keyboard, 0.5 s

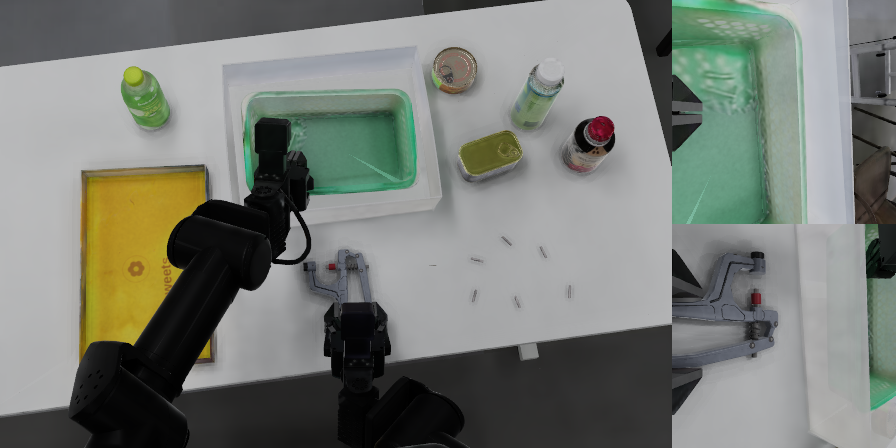R 31 1349 237, -2 64 76, 100 0 2, 54. L -66 1307 475, 16 71 69, 99 -11 -12, 3. Camera 1368, 0 96 27, 100 0 0

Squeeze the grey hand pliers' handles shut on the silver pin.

R> s2 x41 L> f2 w2 q1 x3
